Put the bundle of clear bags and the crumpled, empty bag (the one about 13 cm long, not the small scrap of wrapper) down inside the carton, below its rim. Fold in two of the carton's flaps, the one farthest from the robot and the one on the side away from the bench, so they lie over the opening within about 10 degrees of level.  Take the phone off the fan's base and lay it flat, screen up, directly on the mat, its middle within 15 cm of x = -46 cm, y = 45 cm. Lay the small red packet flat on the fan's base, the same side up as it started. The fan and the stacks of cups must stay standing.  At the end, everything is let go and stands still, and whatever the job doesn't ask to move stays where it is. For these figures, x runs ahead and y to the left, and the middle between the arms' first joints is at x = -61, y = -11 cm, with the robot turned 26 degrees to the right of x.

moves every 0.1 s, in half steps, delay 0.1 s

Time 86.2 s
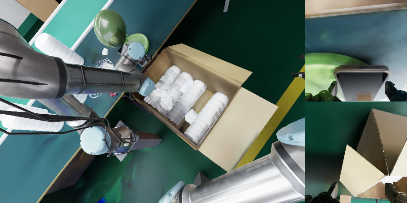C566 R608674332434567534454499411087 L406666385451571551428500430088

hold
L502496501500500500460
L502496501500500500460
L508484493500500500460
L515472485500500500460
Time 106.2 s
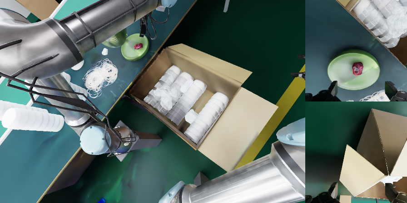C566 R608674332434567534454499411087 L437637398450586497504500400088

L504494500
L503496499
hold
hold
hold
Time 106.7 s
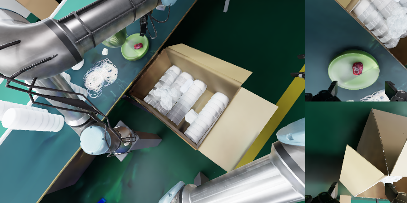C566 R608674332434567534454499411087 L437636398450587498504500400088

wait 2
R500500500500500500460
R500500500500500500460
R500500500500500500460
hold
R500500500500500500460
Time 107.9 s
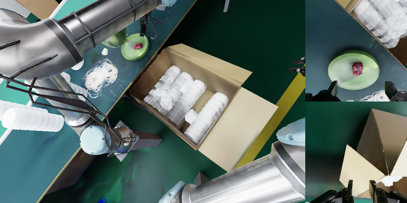C566 R608674332434567534454499411027 L437637398450587498504500400088

R500500500500500500480
R500500500500500500490
R500500500500500500494
hold
hold
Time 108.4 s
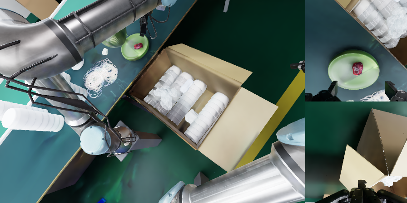C566 R608674332434567534454499411000 L437636398450587498504500400088

hold
R496514503
R485556506502502501500
R469614510
R443680512501506503500
R419730510503508504500
R428692506501506503500
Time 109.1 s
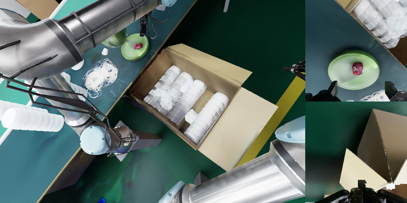C566 R606685333434567535453500412000 L437637398450587498504500400088

R410710498503508504500
R394714489503508504500
R383716480503508504500
R381700475503506504500
R399656476
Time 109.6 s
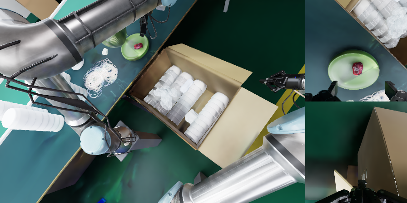C566 R594714333435565538450500414000 L437637398450587498504500400088

R427604482
R454562488
R474534493
R486518497
R494508499
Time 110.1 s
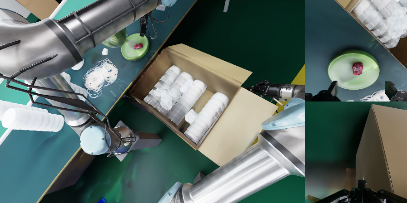C566 R582733330435564540448500415000 L437637398450587498504500400088

hold
R502496501
R503494502
R503494502
R503494502
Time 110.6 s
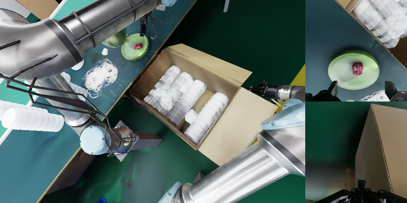C566 R581734330434564540448500415000 L437637398450587498504500400088

R505494503
R503496502
R504496500
R504496500
R503498499
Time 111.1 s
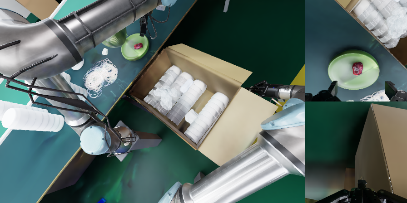C566 R581734330434564540448500415000 L437637398450587498504500400088

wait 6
R489502508
R480504516
R471504523
R463506530
R459506532
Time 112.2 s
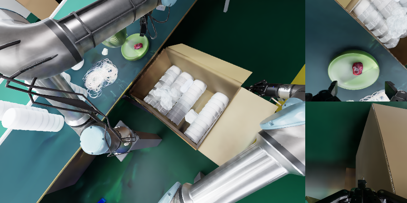C566 R580733332435564540448501415000 L437637398450587498504500400088

R466508524
R470502529
R474496531
R476490535
R478486540
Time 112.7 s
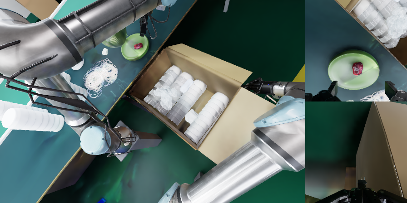C566 R576733336435564540448501415000 L437637398450587498504500400088

R478486540
R489460544497502501500
R501436547
R512412548
R520390550499502497500
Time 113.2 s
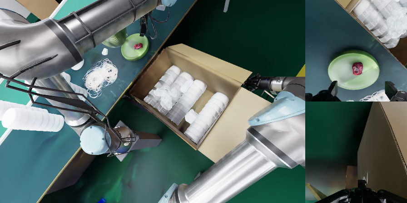C566 R574729342435564540448500415000 L437637398450587498504500400088

R519380547
R517374544497502496500
R514370537
R508366532497502496500
R502364524
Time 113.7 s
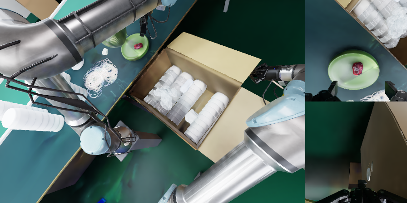C566 R577712348436566540447500415000 L437637398450587498504500400088

R496364519
R487364507
R477368496
R466370483
R457376474
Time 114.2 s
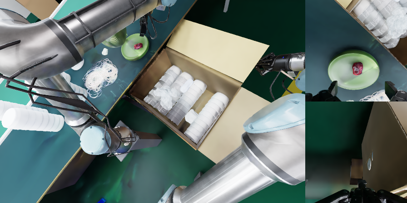C566 R577692350437567540446500416000 L437637398450587498504500400088

R446384461
R439392450
R442414452
R447436455
R455452461
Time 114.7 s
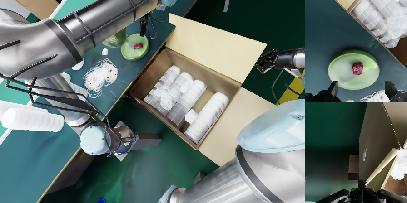C566 R570675344437567540446500416000 L437637398450587498504500400088

R460464464
R464470466
R468476471
R468480471
R469484469
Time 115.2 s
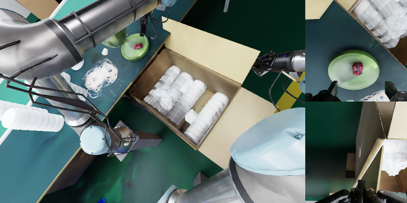C566 R564670339437567540446500416000 L437637398450587498504500400088

R467486468
R468486466
R467488465
R468488466
R468492466
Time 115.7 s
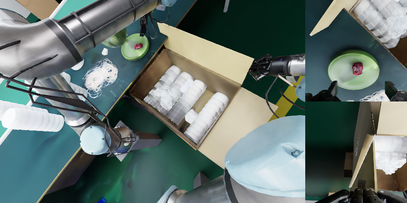C566 R559667334437567540446500416000 L437637398450587498504500400088

R469496465
R468498464
R468500464
R468502464
R468502464
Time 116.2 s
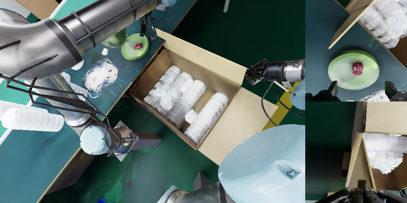C566 R554667329437567540446500416000 L437637398450587498504500400088

R469506465
R469510465
R469514465
R469516465498500499500
R469518465
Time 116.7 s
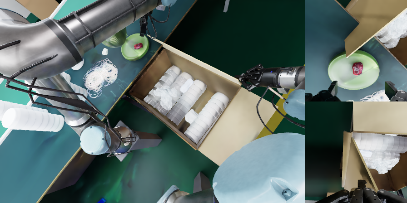C566 R550668324437567540446500416000 L437637398450587498504500400088

R471518466
R475520468499500497500
R475524468497500496500
R473530467
R470538460492500498500
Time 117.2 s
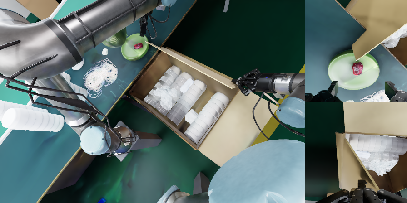C566 R547669320439567541446502416000 L437637398450587498504500400088

R500500500500500500500
hold
R499500502
R501498503
R503498504
R503498504
R503498504
L501504498498506499500
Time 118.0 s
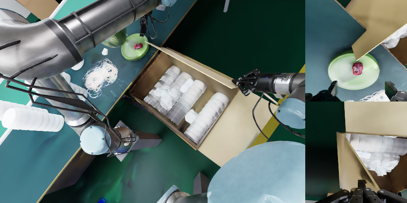C566 R547669320439568542446503416000 L437637398450587498504500400088

L501508494497514496500
L501514489495522493500
L502518485492532489500
L502524480490542485500
L503530474488550484500
